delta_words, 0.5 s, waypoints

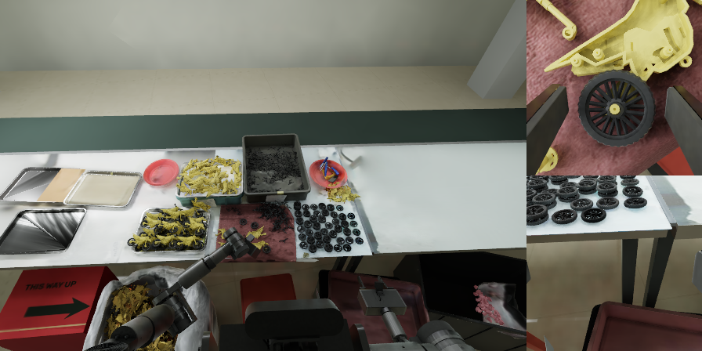R 459 1138 490, -3 37 93, 100 3 2, 80. L -53 1186 659, 21 93 32, 79 3 -62, 48. Camera 1214, 1 72 69, 100 -1 0

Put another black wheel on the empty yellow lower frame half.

R tipaway 0 L left 2 up 14 away 4 tipaway 0 close 2
